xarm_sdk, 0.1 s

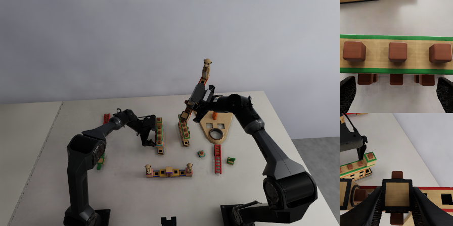R 391 -131 323, 56 54 -63, 82 -48 32, 31. L 390 58 66, 1 -51 -86, -100 -1 0, 92. Camera -96 -35 887, 62 0 -79, -3 -100 -3
right.set_servo_cartesian([391.4, -131.4, 323.0, 153.1, -45.5, 79.7])
right.set_gripper_position(265)
left.set_servo_cartesian([389.8, 57.8, 65.5, -179.9, -30.5, -89.4])
left.set_gripper_position(784)

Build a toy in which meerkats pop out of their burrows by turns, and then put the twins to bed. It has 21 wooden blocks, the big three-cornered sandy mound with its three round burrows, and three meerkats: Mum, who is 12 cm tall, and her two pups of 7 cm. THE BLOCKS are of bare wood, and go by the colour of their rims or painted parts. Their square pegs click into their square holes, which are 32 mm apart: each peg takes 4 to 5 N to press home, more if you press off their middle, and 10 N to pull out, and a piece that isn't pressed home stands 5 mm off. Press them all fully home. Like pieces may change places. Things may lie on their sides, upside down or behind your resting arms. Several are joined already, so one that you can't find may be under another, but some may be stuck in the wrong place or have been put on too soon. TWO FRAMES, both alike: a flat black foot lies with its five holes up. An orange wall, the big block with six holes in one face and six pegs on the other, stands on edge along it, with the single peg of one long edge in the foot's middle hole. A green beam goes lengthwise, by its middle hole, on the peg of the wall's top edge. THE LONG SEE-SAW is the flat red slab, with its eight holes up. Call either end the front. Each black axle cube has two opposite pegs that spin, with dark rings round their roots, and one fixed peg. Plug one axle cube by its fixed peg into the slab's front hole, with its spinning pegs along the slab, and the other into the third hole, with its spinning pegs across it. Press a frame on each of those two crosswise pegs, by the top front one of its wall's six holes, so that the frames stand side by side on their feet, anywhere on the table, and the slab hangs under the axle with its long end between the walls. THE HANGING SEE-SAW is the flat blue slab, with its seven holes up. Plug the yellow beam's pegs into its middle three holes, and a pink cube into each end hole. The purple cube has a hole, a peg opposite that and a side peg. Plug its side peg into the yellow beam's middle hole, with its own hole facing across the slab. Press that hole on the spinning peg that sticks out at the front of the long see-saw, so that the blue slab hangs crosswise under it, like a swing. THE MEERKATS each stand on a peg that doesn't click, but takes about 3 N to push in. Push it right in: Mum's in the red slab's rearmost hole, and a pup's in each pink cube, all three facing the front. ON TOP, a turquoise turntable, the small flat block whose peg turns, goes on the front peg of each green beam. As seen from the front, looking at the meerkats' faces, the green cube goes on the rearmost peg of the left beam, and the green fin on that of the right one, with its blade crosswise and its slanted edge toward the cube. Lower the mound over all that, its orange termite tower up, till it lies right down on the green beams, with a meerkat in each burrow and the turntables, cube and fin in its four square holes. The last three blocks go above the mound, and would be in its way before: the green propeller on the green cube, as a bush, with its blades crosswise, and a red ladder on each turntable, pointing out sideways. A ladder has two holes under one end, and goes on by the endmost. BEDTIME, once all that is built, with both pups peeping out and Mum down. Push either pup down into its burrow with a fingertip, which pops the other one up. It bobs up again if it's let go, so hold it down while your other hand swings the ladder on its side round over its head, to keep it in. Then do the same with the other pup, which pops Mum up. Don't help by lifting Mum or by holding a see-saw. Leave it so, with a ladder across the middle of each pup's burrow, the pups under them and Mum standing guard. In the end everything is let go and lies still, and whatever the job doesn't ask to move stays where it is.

right.set_servo_cartesian([391.3, -131.3, 322.8, 153.1, -45.6, 79.8])
right.set_gripper_position(0)
left.set_servo_cartesian([389.8, 57.9, 65.5, -179.8, -30.6, -89.5])
left.set_gripper_position(427)
